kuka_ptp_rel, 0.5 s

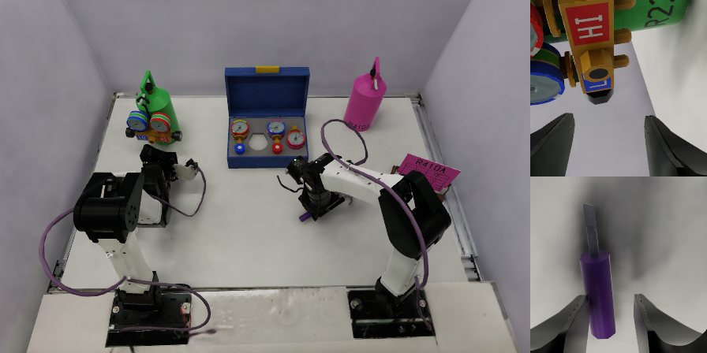R joints 37 102 66 -55 19 97, 257 -136 34, 18 -26 -95, -86 -51 -2, 29. L joints -3 108 28 67 -9 90, 437 355 86, 97 12 -21, -21 0 -98, 45. Camera -173 20 939, 52 -1 -85, -2 -100 0

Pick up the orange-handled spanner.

R: PTP_REL {A1 0.65, A2 -1.49, A3 6.65, A4 -6.27, A5 0.01, A6 0.85}
R: GRIP(28.7)
L: PTP_REL {A1 -0.09, A2 0.16, A3 0.01, A4 0.20, A5 -0.11, A6 -0.02}
L: GRIP(43.7)
